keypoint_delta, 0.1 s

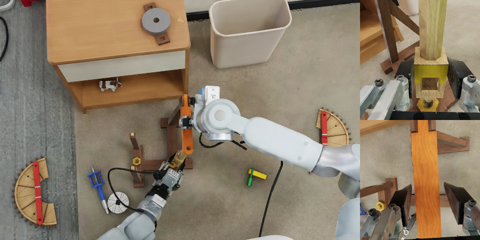R 25 1227 418, -26 93 24, 96 26 4, 42. L -1 1333 342, 41 35 84, 84 23 -50, 34. Camera 1443, 0 94 34, 100 0 0

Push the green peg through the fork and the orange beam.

R506481495494498501503500502 L500500500471492517528507483
